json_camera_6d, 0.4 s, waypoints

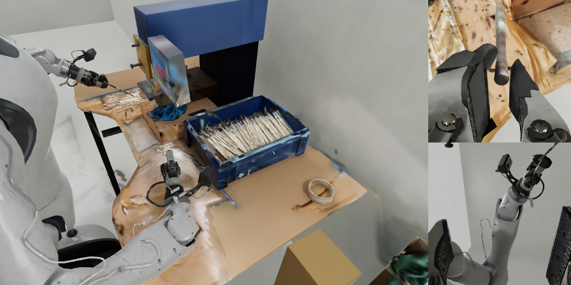R -145 51 865, -22 -80 56, -14 59 80, 63. L -487 -259 1191, 85 29 45, 18 63 -75, 7. Camera 751, 0 -75 -66
{"right": {"position": [-0.145, 0.051, 0.865], "rotation": [0.967, -0.097, 0.236, -0.136, 0.588, 0.798], "gripper": 0.063}, "left": {"position": [-0.487, -0.259, 1.191], "rotation": [0.502, -0.720, -0.479, 0.183, 0.630, -0.755], "gripper": 0.007}}

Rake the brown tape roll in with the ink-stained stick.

{"right": {"position": [-0.145, 0.051, 0.865], "rotation": [0.967, -0.097, 0.237, -0.136, 0.589, 0.797], "gripper": 0.064}, "left": {"position": [-0.477, -0.247, 1.171], "rotation": [0.510, -0.694, -0.508, 0.069, 0.622, -0.780], "gripper": 0.000}}
